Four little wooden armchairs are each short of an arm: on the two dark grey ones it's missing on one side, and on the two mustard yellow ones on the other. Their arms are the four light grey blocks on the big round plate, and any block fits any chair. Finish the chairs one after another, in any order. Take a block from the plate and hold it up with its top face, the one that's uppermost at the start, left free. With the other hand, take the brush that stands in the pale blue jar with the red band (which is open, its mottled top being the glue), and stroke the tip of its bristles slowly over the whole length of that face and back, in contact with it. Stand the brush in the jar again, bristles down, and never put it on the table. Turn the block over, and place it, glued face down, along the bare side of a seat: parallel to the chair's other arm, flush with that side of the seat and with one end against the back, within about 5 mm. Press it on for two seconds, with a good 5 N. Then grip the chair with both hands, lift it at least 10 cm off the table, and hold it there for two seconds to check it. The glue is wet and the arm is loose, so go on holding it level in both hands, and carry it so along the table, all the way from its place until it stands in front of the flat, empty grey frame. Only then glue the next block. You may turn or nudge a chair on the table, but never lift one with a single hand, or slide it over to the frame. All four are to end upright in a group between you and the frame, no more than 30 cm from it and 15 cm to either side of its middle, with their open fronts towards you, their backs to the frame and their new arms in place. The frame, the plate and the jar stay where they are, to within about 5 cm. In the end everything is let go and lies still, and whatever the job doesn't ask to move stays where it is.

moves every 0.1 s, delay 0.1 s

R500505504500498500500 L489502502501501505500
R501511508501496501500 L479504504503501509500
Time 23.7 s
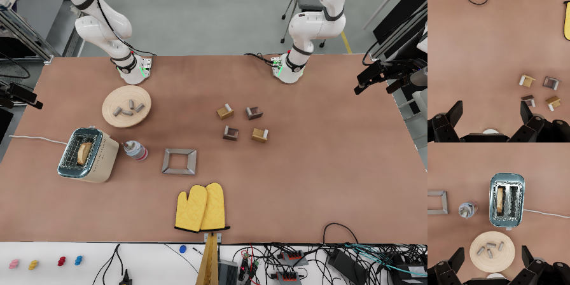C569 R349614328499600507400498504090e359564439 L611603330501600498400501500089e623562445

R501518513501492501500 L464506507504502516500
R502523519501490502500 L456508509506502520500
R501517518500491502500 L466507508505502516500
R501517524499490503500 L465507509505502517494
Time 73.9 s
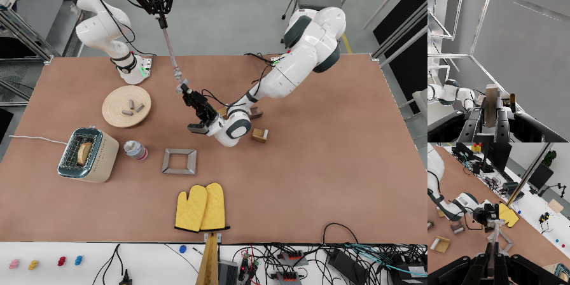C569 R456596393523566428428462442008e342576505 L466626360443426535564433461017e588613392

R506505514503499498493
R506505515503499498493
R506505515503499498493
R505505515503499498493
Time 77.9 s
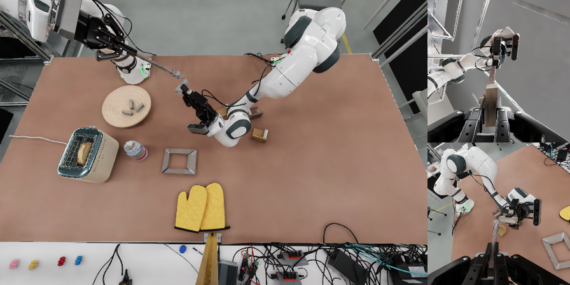C569 R436596365571570510479534408008e325569458 L466626359443426534564433461017e588614392

R502497501
R501498501
hold
hold
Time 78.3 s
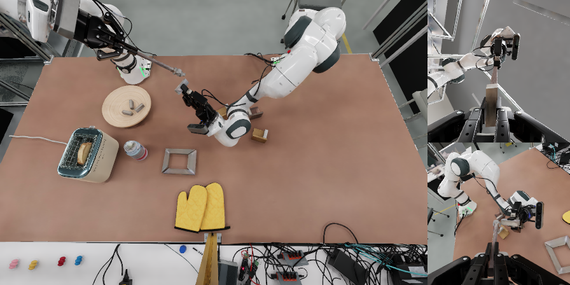C569 R437595365573568511481535408008e325569458 L466626360443425534564433461017e588614392

hold
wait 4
R500502497
R501502493500500499493
R501504490
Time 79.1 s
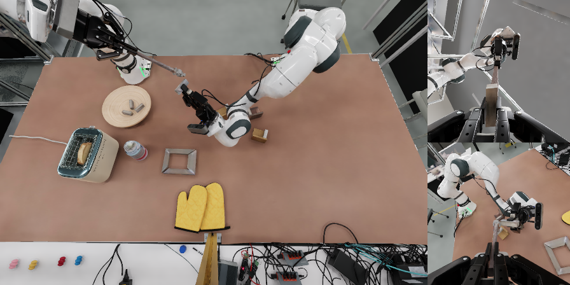C569 R437594364573568510481534408008e325569458 L466626359443426534564433461017e588614392

R501506488
R502507488
R503507488
R503505488
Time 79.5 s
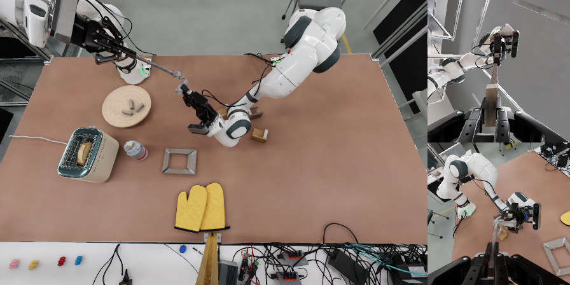C569 R436596362574567510481535408008e326569457 L466627359443426534564433461017e588614392

R502504487 L500499501
R501503486 L499498502
R500503485 L499498502
R499503485 L499498502
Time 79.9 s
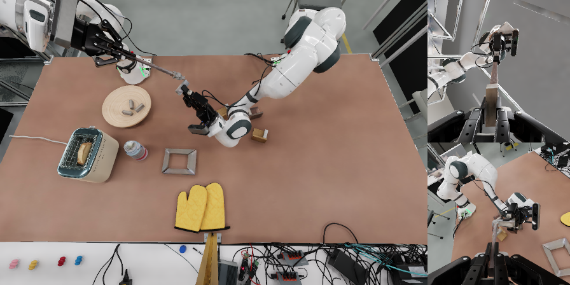C569 R435596360575566510482535408008e326569456 L466627359443426534564433462017e588614392

R498503485 L499498502
R498503485 L499498502
R498503485 L499499502
R498503485 L499499502
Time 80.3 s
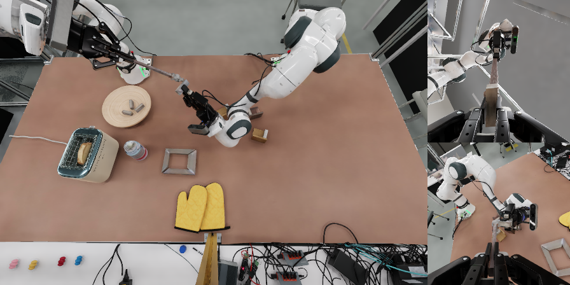C569 R434596358575565510482535408008e326569455 L467627359443426534564433461017e588614392

R498504485 L499499502
R497504485
R497504485
R497504485
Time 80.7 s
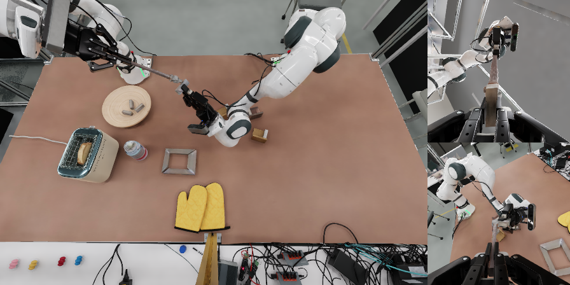C569 R433596356575565510482535408008e327569454 L466626359443425534564433461017e588614392

R498504485
R498504485
R498504485
R498504485
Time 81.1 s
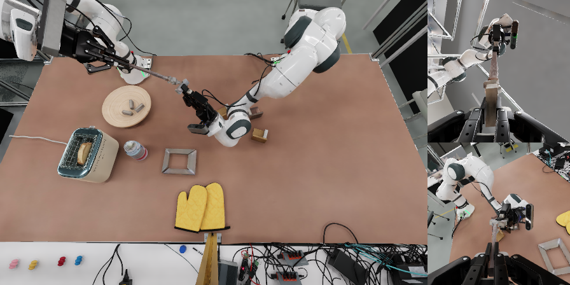C569 R431596354575565510482535408008e328569454 L466626359443425534564434461017e588614392

R497503485
R497503486
R497503486
R498503486
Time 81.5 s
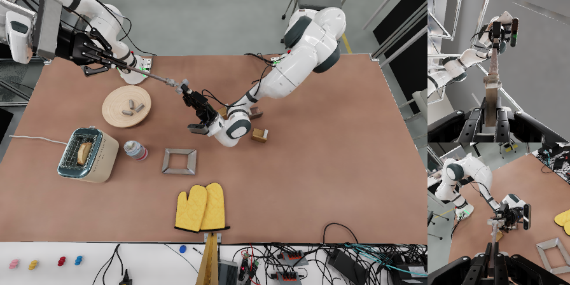C569 R430596352575565510482535408008e328568453 L466626359443425534564434461017e588614392

R498503487
R498503487
R498503487
R497503487
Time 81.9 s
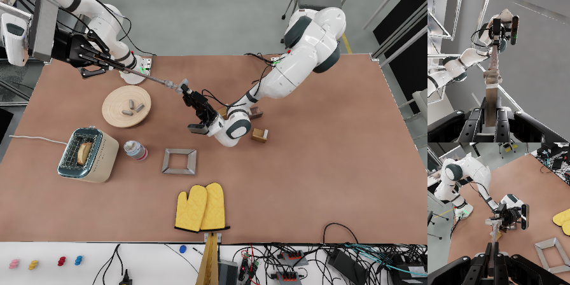C569 R429596350575565510482535408008e329568452 L466626359443425534564434461017e588614392

R497502487
R497502487
R497501489
R495497492 L501501498
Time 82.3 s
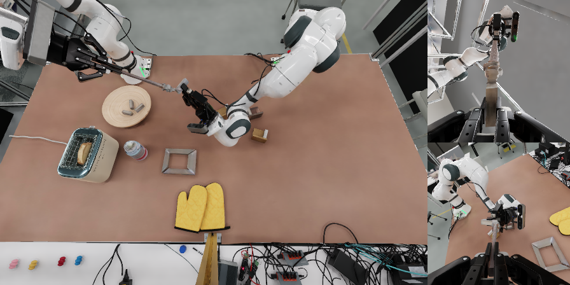C569 R427596347575566509481534408008e330568451 L466626360443425535564434461017e588613392

R493494494 L501502497
R489488495 L501502497
R486485496 L501502497
R490488497 L501502497
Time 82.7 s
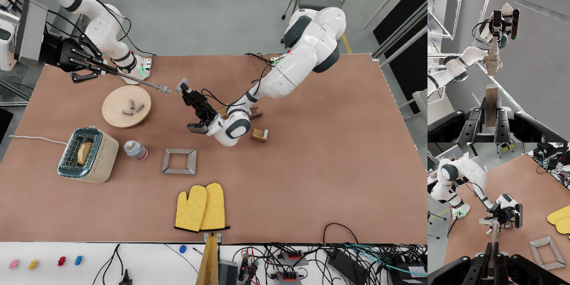C569 R424595345575566509481534408008e331568450 L466626360443425535564433461017e588613392

R495493498 L501502498
R499498499 L501501498
hold
hold
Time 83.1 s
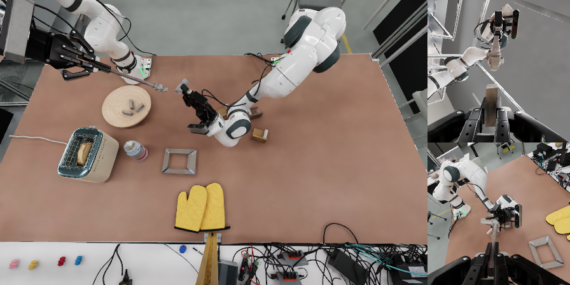C569 R422592345575566509481534408008e331568450 L466626360443426535563433461017e588613392

hold
hold
hold
hold
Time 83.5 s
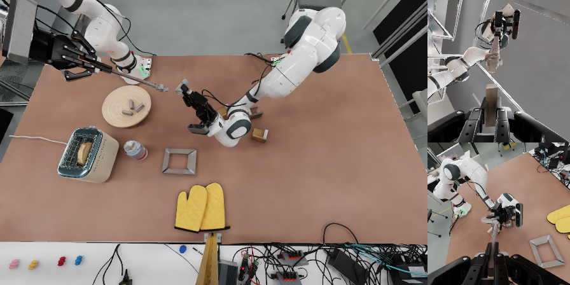C569 R423592345574567510482534408008e332567448 L466626359443426534564433461017e588613392

hold
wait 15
R489494499
R478488496501501501493
R469497488502502506493 L504505500499500496490
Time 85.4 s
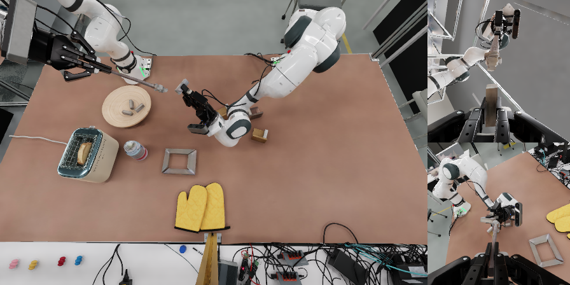C569 R422592344573567510481535408008e333567448 L466626359443426534564433461017e588613392

R464508481502503511493 L507509500497500492490
R472513480502503512493 L508509501497500491490
R478522475502503516493 L513513503494500487490
R482529472502503519493 L517516504492500483490
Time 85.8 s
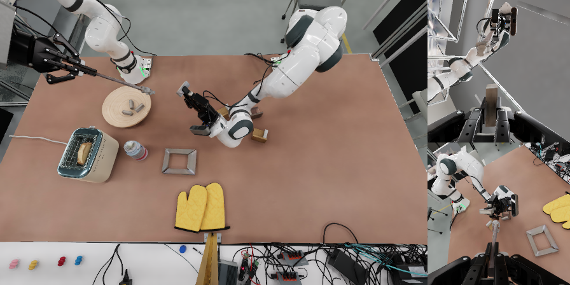C569 R411593342570570512478537410008e333567447 L467629358439428534561430462017e590612392

R488526474501503518493 L515514505493500484490
R486527472501503519493 L518516505492500481490
R482528471500503520493 L519518506492500479490
R483522475499502518493 L516516506493500482490
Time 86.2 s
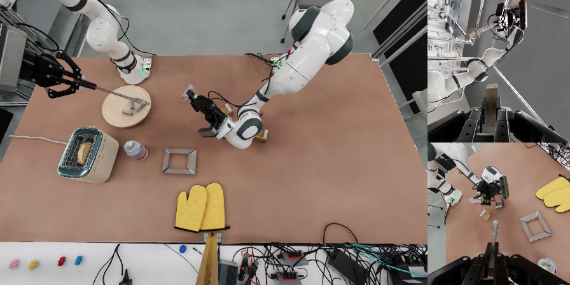C569 R406602337561578514470539413008e341566442 L471634358429440538550420468017e594605393

R481522475498501518493e539498482 L519517506493500481490
R480521475499501518493 L521519506492500479490
R483516479498500516493 L518516505494500482490
R482516479500501515493 L520516504493500481490
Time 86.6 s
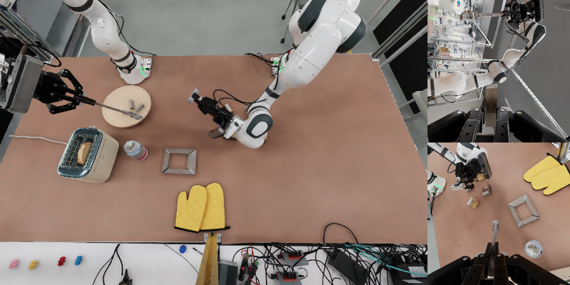C569 R400612330547587514462535414008e349566436 L476640358420457541535410475017e597597397

R481517478501502514493 L521517504493500479490
R485512479502502509493 L517514504494500482490
R485514477503502508493 L519514504493499481490
R482517474503502509493 L521516504492499480490
